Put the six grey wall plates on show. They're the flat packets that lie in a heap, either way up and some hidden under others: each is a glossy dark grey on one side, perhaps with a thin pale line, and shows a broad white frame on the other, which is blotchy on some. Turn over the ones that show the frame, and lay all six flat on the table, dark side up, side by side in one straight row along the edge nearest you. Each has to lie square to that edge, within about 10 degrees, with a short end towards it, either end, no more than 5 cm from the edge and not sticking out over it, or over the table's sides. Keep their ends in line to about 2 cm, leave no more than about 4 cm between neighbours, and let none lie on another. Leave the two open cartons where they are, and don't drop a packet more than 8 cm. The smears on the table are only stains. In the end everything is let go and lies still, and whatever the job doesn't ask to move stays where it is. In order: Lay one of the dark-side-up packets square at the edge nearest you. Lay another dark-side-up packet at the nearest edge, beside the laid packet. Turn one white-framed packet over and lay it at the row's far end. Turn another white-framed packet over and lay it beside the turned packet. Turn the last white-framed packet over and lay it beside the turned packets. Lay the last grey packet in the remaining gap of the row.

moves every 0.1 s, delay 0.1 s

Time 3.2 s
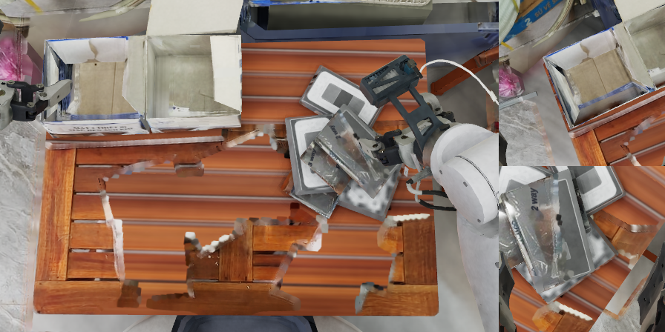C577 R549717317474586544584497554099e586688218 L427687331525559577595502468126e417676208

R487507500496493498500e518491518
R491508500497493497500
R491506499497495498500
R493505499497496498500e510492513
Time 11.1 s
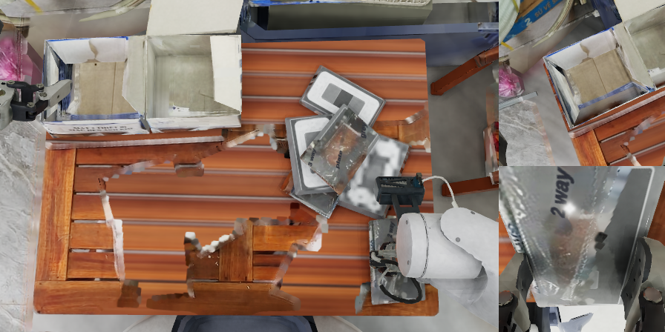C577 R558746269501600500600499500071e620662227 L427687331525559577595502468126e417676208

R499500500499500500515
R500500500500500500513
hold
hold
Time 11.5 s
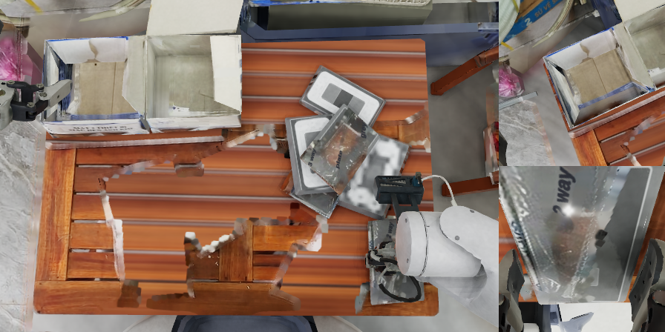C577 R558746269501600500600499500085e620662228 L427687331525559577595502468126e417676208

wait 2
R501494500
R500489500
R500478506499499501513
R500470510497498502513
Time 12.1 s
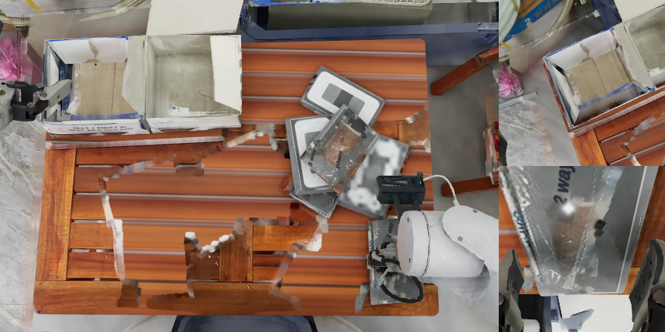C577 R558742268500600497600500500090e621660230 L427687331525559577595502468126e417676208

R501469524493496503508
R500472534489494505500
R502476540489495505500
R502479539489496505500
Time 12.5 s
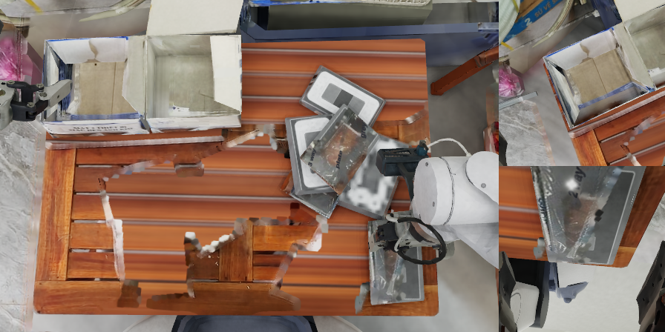C577 R558732276495598483599507508098e620656237 L427687331525559577595502468126e417676208

R501484531491497504500e489477534
R504484531492496502500
R504483533490495503500
R504486530492497502500
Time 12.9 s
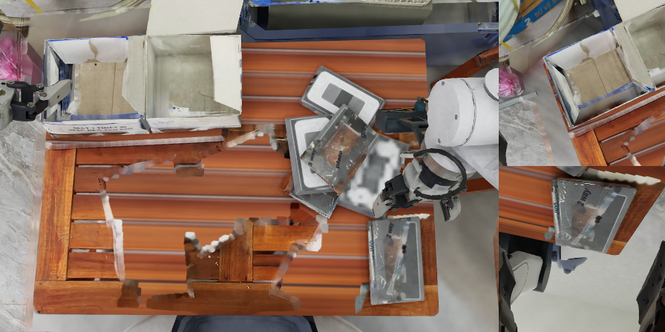C577 R558725287488594467598517513098e615648251 L427687331525559577595502468126e417676208

R504490530496501499500
R499491530497504498500
R495495530503510496500
R494500527508515494500
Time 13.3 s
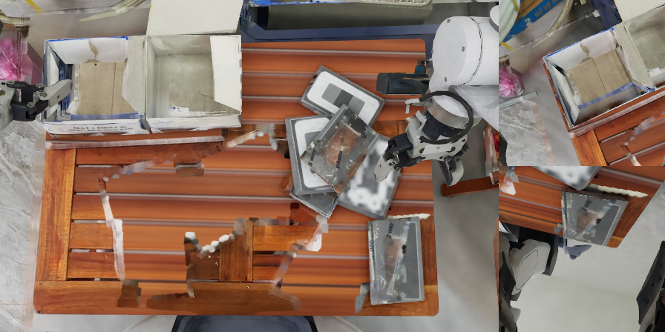C577 R558721299486591461598518508098e607639262 L427687331525559577595502468126e417676208

R491502523508516494500
R488502522508515494500e493490507
R488503521508515494500e492490508
R493502522509515492500
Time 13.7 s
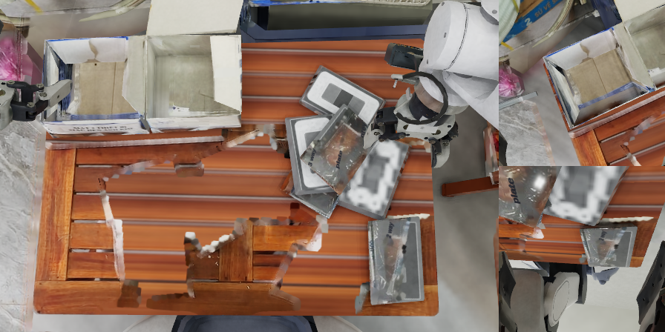C577 R554722310488597477598508482098e604637264 L427687331525559577595502468126e417676208

R490501522509515493500
R487502521508515494500
R487503519508515495500
R489502517507513496500
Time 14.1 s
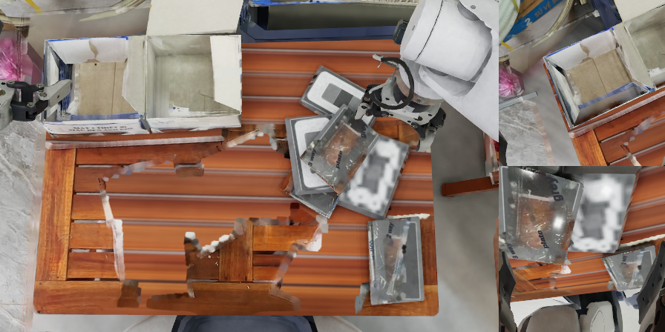C577 R548723318491599489592504462098e600634267 L427687331525559577595502468126e417676208

R501501519507511492500e479459517
R505500519507510492500e479468513
R505499516506507493500
R501500511504505496500
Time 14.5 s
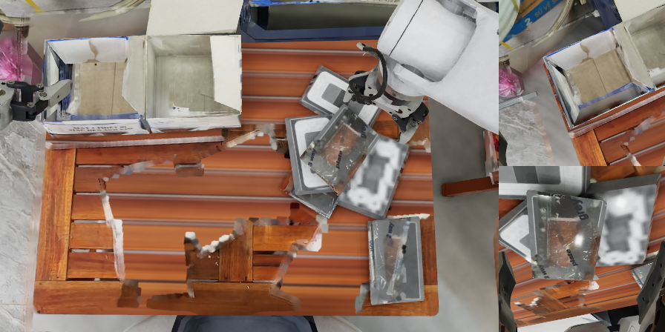C577 R547724323497600497586501450098e594625272 L427687331525559577595502468126e417676208

R498500508503505497500
R498500507502505497500e488491504
R500499506502502498500
R500499507503502498500
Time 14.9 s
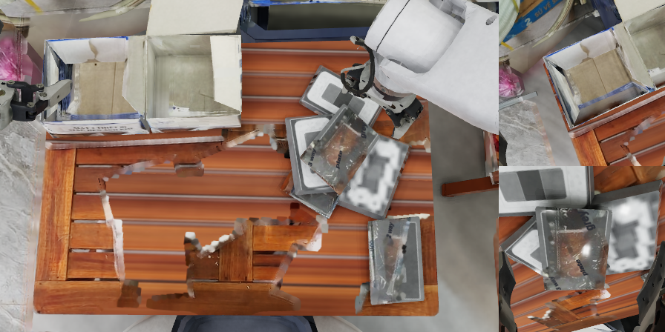C577 R546724326501600500583499443098e590622274 L427687331525559577595502468126e417676208

R498500507503504498500
R497500505502503499500e489492503
R499499503e492492502
R503498504
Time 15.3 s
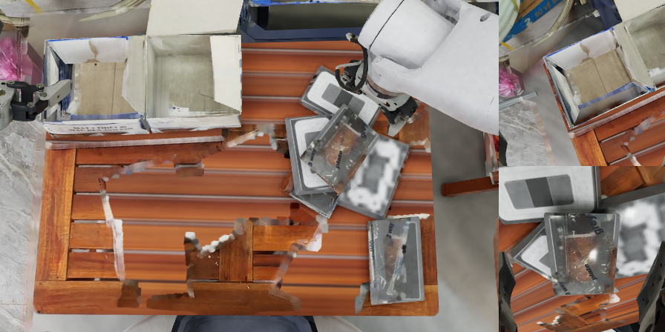C577 R545725327502600503580500440098e588621275 L427687331525559577595502468126e417676208

R501499503
R500499502
hold
hold
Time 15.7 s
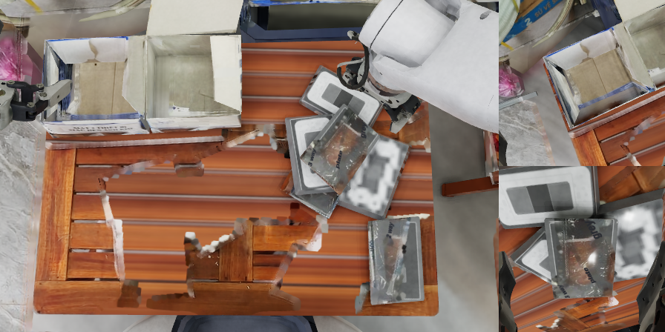C577 R546724328503600503580499440098e588620275 L427687331525559577595502468126e417676208

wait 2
R497503496499500501500
R494506491498500503500
R489513481497500507500
R486518474496500510500e506500498
R492513481497500506500e498494500
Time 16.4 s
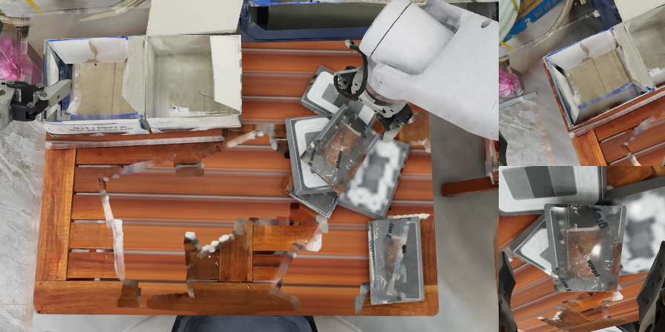C577 R540729322492600500579506440098e589621274 L427687331525559577595502468126e417676208

R497511485498499503500
R492512485498500506500
R492514481497500506500
R496508489498500503500e498499501
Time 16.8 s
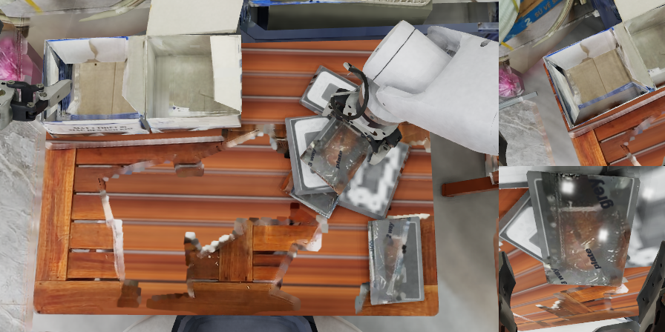C577 R538732317486599498579510440098e590621274 L427687331525559577595502468126e417676208

R496508493499500502500e494498502
R498509495499500501500
R498510494499500501500
R498508495
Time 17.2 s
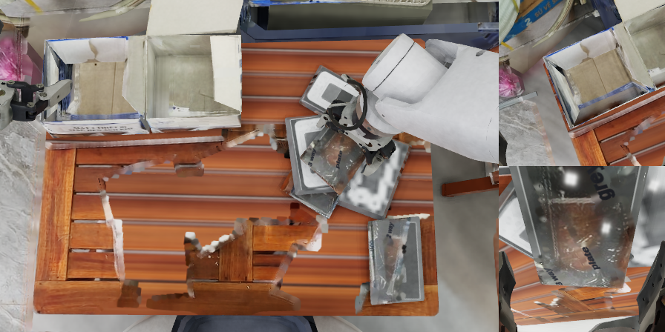C577 R536736314483598496579511440098e589622274 L427687331525559577595502468126e417676208

R499507497
R499507498
R499508499
R500508500e493501502
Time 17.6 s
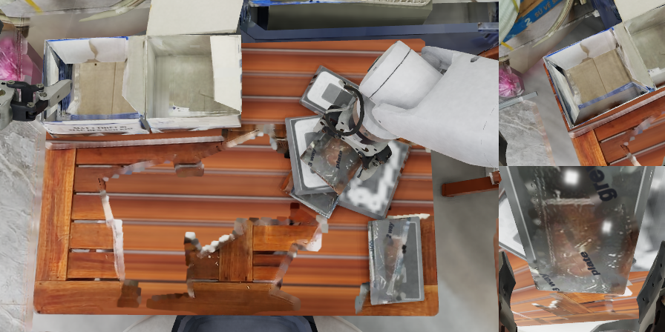C577 R535738313482598496579512440098e588623275 L427687331525559577595502468126e417676208

R500507500e493500502
R501506500
R501503501500500500460
R501502499499500500460
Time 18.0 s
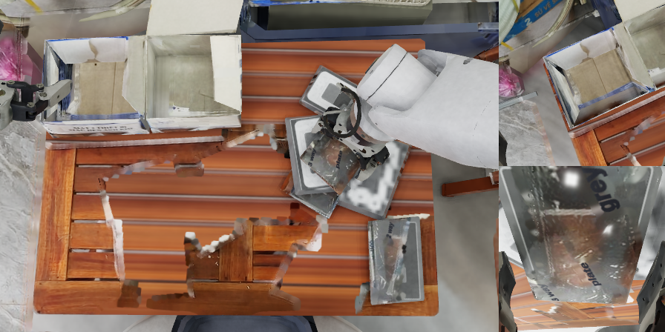C577 R535740313482598496579512440085e586624275 L427687331525559577595502468126e417676208

R501501500500500500460
R501501500500500500460
R501501499500500500460
R501501499500500500460
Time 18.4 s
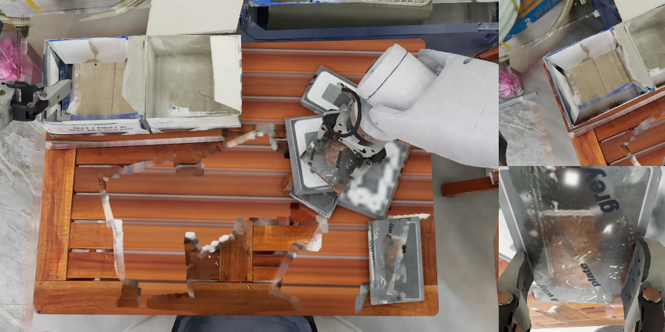C577 R535740313482598496579512440070e586624275 L427687331525559577595502468126e417676208

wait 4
R500495500
R500490500
R499478499
R499470498501498500490
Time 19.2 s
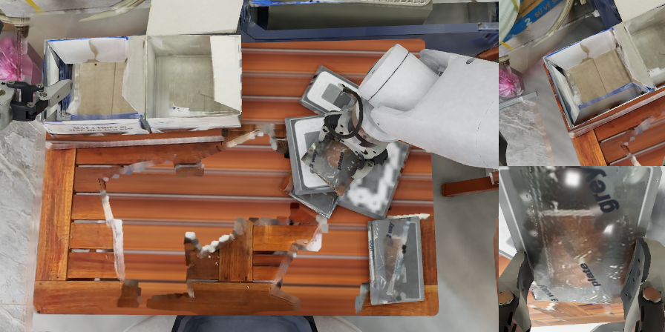C577 R535737312483598495579511440070e588621275 L427687331525559577595502468126e417676208

R498474488502493499490
R498482478503489498490
R498491468502485497490
R498496466502484496490
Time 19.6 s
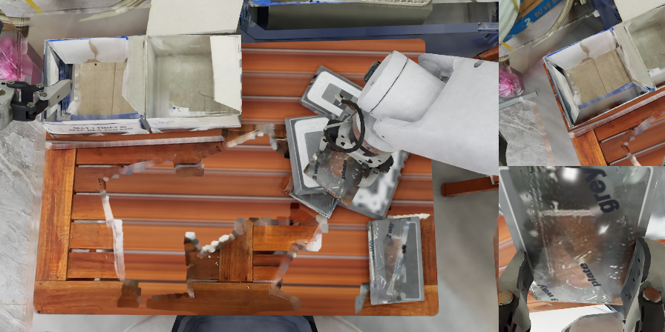C577 R535730305486599496586510450070e590614274 L427687331525559577595502468126e417676208

R498498476501489497490
R497498475501489498490
R499499471503486497490
R498499474501489497490e491489501
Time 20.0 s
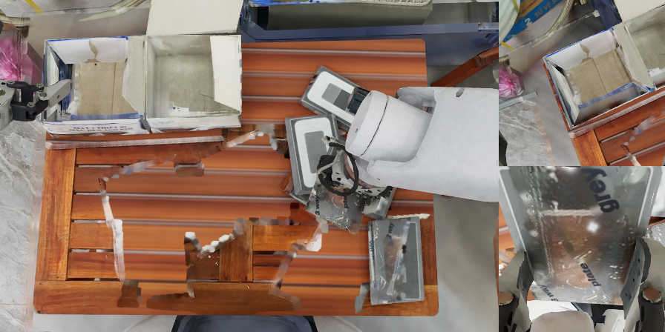C577 R535730293491600496594507467070e590611273 L427687331525559577595502468126e417676208

R498504475501490497490e488493502
R499508473503487497490
R499509468501488497490
R498512469501489497490
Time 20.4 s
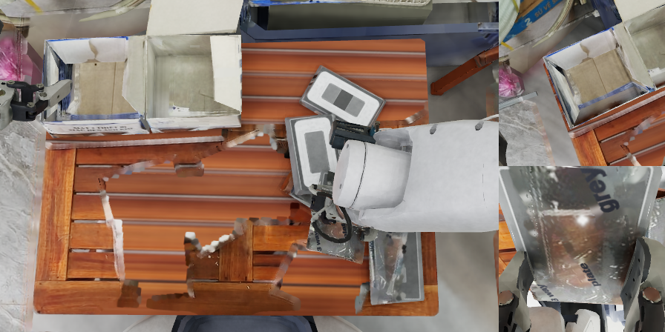C577 R534733282496600498599503483070e586609274 L427687331525559577595502468126e417676208

R498514473501490498490
R499514474500492498490
R500509484500495499490
R499509489500496499490
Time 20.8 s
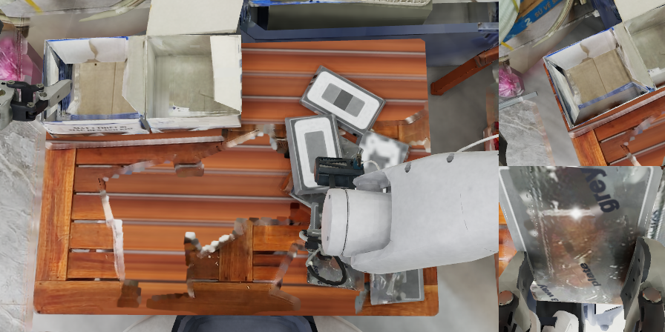C577 R533738271500600499600500496070e582613276 L427687331525559577595502468126e417676208

R499511493501497499490
R499511493500497499490
R500506496
R499505500
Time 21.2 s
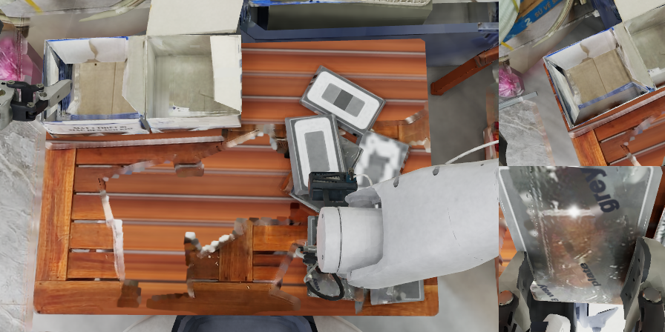C577 R533742269501600499600499500070e580616277 L427687331525559577595502468126e417676208

R499506501e493501501
R499507501e492502501
R500507501
R500504502
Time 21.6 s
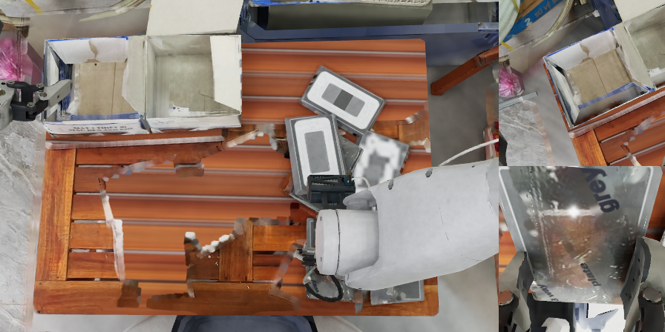C577 R533745268501600499600499500070e578617277 L427687331525559577595502468126e417676208

R499504502
R499505502
R499503500
hold
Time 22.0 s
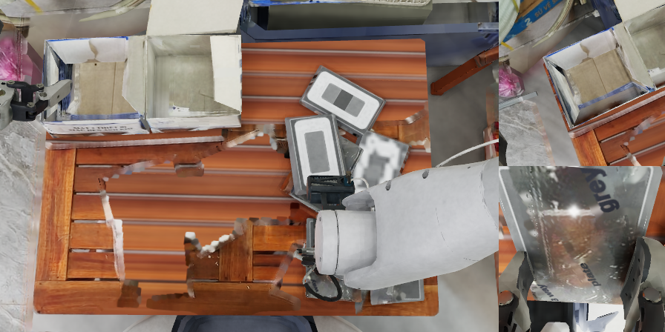C577 R533746269501600499600499500070e578618277 L427687331525559577595502468126e417676208

hold
hold
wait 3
R500500501500500500515
R500500501500500500515
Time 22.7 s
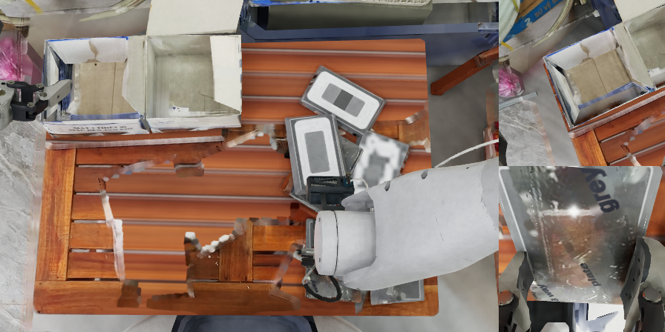C577 R533746269501600499600499500071e578619277 L427687331525559577595502468126e417676208

R500500501500500500513
hold
hold
hold
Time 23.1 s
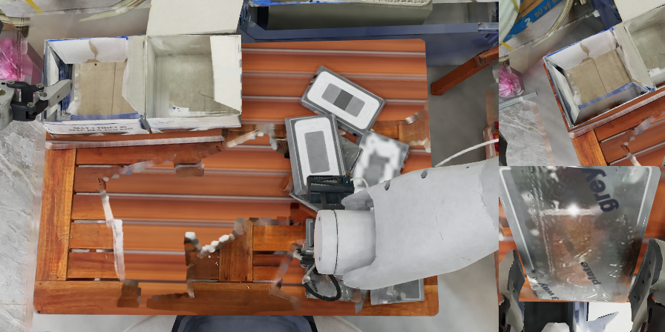C577 R533746269501600499600499500084e578618277 L427687331525559577595502468126e417676208

hold
R500494500
R500489500
R499480505501500501514
R498473510503499501514
R496476522506499501509
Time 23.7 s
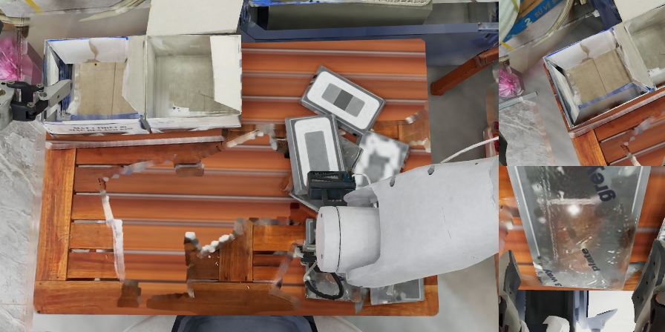C577 R533739271501600501600499501096e579613277 L427687331525559577595502468126e417676208

R494483530508498501500
R496488529508498501500
R495490530508498501500
R494491533509498501500
